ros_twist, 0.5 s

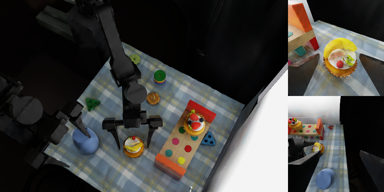R 388 -241 210, 77 2 -64, 3 -100 0, 85. L 477 -118 38, 51 -70 -49, -80 -60 1, 86. Camera 625 -284 932, -22 33 -92, 83 55 0

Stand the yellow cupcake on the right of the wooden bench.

right_twist: {linear: {x: 0.000, y: 0.000, z: 0.000}, angular: {x: 0.00, y: 0.00, z: 0.00}}
right_gripper: {position: 0.086}
left_twist: {linear: {x: 0.002, y: -0.004, z: -0.007}, angular: {x: 0.01, y: 0.00, z: 0.00}}
left_gripper: {position: 0.053}
